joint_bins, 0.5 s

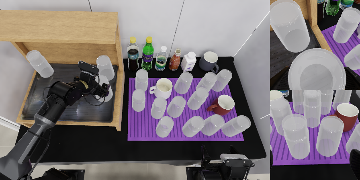R joints 0 -2 -29 -3 65 4, 97 -313 191, 87 -3 -49, -4 -100 -1, 101. L joints -27 80 -78 0 50 2, 352 139 250, 58 -30 -76, -46 -89 0, 66. Camera -1 -5 865, 46 0 -89, -1 -100 -1

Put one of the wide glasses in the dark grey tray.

128 128 128 128 128 128 255 162 143 113 129 127 126 64
